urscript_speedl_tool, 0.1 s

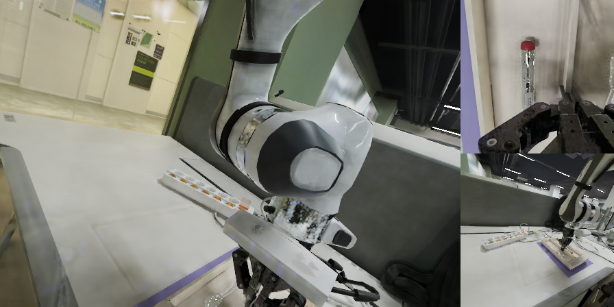R 153 304 302, 0 100 -1, -81 1 59, 5. Camera 336, 8 21 97, 93 -37 0

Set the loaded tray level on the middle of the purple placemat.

speedl(in_tool([-0.002, -0.005, 0.004, 0.00, 0.00, 0.00]), a=5)
rq_move(255)
